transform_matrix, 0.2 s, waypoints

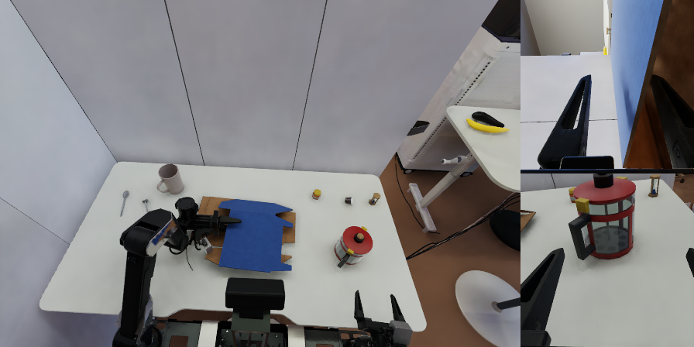R 121 -340 110, 100 -5 -3, -6 -100 -7, 97. L 339 75 67, 1 -100 -4, -1 4 -100, 50. Camera -45 -3 853, 62 1 -78, 5 -100 3
right matrix: 0.029 -0.057 0.998 0.121 -0.076 -0.996 -0.054 -0.340 0.997 -0.074 -0.033 0.110; gripper: 0.097
left matrix: -1.000 -0.009 0.013 0.339 -0.013 0.039 -0.999 0.075 0.009 -0.999 -0.039 0.067; gripper: 0.050

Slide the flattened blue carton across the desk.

left matrix: -1.000 -0.011 0.010 0.339 -0.010 0.039 -0.999 0.068 0.011 -0.999 -0.039 0.067
